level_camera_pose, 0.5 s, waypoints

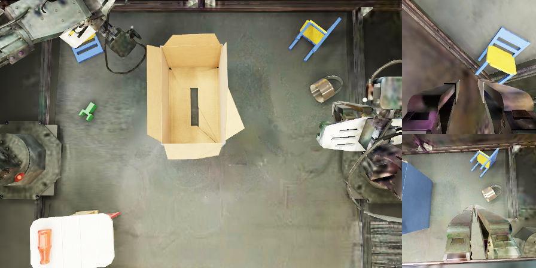R 258 603 116, -11 74 66, 99 9 7, 0. L -266 701 360, -20 89 41, -66 19 -73, 25. Camera 848, -1 99 10, 100 1 0
R564651279489574566599509507000 L434675340480589541434519427025

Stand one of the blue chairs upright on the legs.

L423691345476582553409500459026
